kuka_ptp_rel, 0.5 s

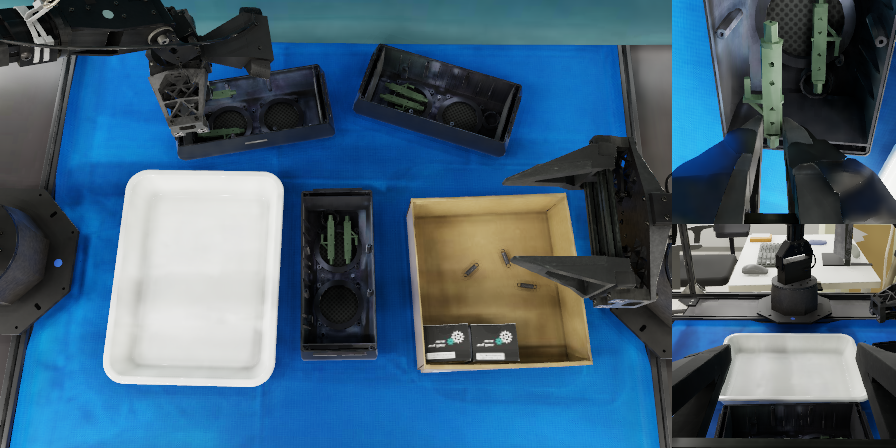R joints 1 -55 68 -2 -13 2, -6 -175 304, -2 100 1, 100 2 -1, 69. L joints 38 4 28 7 57 23, 226 205 94, 11 3 -99, -97 -20 -11, 9. Camera -169 -19 823, 29 3 -96, 4 -100 -2

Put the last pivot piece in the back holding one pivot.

L: PTP_REL {A1 -0.18, A2 5.73, A3 4.39, A4 1.10, A5 -10.09, A6 -1.86}
L: GRIP(1.8)
